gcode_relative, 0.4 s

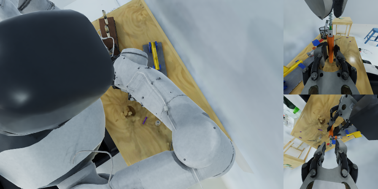R 243 -3 207, 0 0 -100, 64 77 -1, 29. L 243 2 121, 26 -97 0, -97 -26 -1, 18. Camera 155 -197 1359, 8 14 -99, 86 -51 0

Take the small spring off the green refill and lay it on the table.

T1 G91 G1 X0.5 Y0.2 Z0.1 A0.0 B0.0 C-0.1 S16.0
T2 G91 G1 X0.0 Y0.0 Z0.0 A0.0 B0.0 C0.0 S0.0
